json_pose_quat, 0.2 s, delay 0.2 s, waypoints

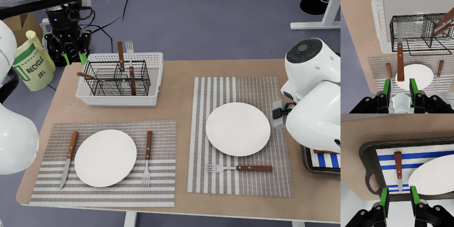R 450 -315 112, -1 -41 -91, 100 -3 0, 41. L 630 412 236, -25 1 -97, -2 -100 0, 40. Camera -3 -2 867, 56 14 -82, 8 -99 -12
{"right": {"position": [0.450, -0.315, 0.112], "rotation": [0.145, 0.701, 0.683, -0.148], "gripper": 0.041}, "left": {"position": [0.630, 0.412, 0.236], "rotation": [0.001, -0.992, 0.012, 0.125], "gripper": 0.040}}

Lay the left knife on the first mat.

{"right": {"position": [0.451, -0.316, 0.112], "rotation": [0.142, 0.700, 0.684, -0.149], "gripper": 0.040}, "left": {"position": [0.638, 0.412, 0.236], "rotation": [0.001, -0.992, 0.010, 0.122]}}
